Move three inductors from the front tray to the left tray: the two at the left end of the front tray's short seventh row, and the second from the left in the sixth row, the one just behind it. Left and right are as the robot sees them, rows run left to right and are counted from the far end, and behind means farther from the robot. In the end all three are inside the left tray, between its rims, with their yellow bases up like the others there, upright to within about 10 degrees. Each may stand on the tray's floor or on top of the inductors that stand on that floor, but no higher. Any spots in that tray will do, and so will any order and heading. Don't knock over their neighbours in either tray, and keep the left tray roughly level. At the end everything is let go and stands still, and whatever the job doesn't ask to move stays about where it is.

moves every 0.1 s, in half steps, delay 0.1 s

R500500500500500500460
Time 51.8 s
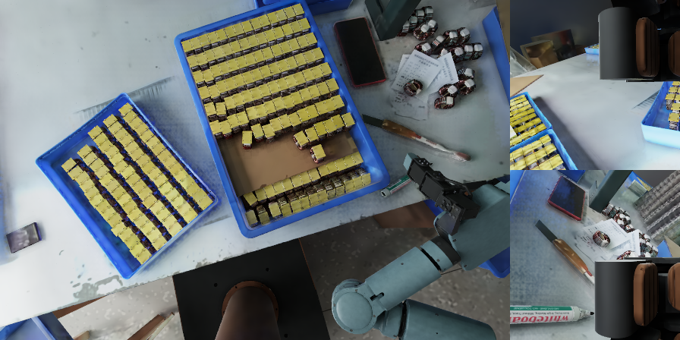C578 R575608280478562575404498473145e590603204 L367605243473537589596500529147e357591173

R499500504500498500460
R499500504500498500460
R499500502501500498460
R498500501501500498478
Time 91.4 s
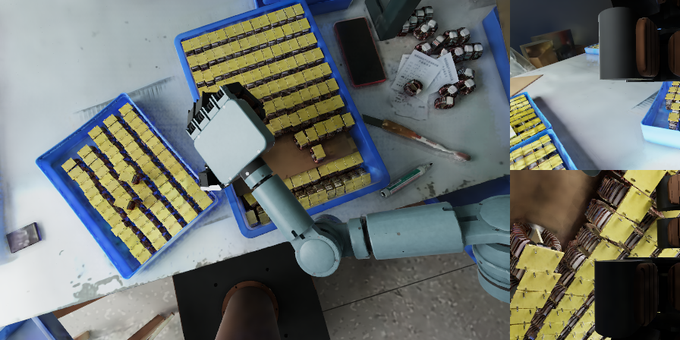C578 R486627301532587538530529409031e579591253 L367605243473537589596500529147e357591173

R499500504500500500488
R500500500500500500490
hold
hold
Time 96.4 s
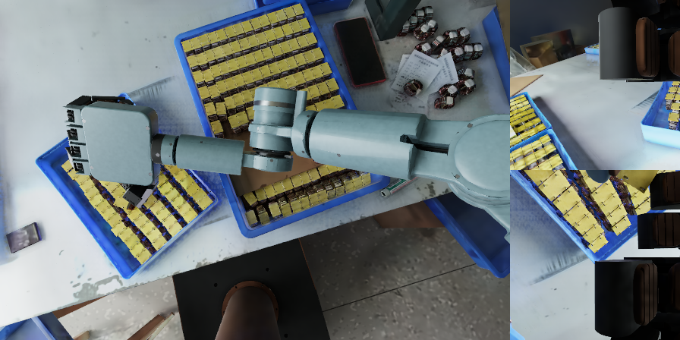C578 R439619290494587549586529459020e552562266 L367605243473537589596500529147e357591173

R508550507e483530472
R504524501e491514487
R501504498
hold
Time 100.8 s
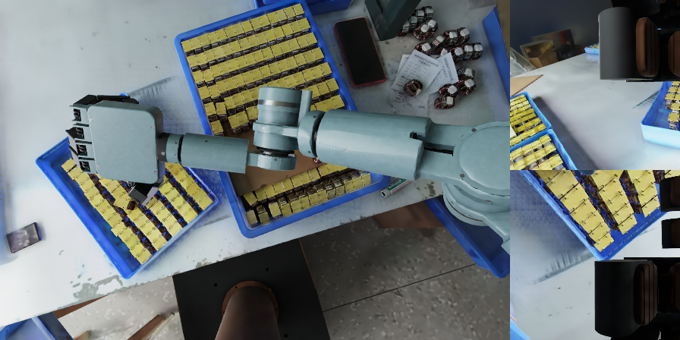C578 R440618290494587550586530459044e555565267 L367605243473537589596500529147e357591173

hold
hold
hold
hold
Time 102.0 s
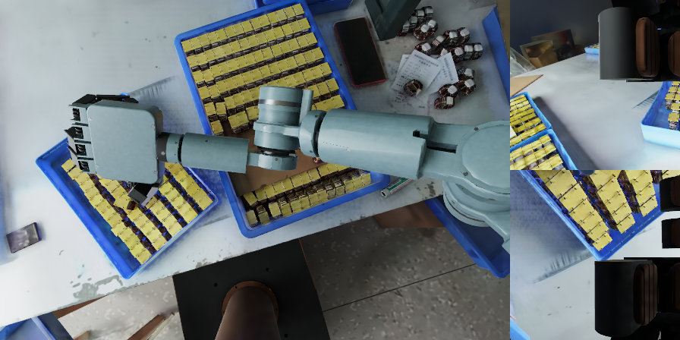C578 R440618290494586550587530460044e556565267 L367605243473537589596500529147e357591173

done
